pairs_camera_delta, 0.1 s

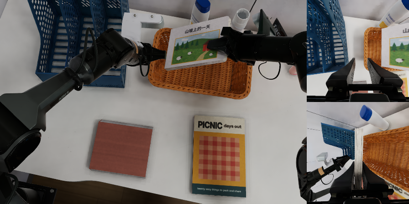R 156 -142 805, -74 -16 65, 58 34 74, 14. L -37 -129 856, 18 -9 98, 98 8 -17, 32. Camera 937, 0 -31 -95

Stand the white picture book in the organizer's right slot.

R: position x=-4 y=-5 z=-15 rotation rx=+3.3 ry=+3.5 rz=-1.0 grip=-14 | L: position x=+1 y=+8 z=-1 rotation rx=+3.5 ry=+1.0 rz=+4.2 grip=+1
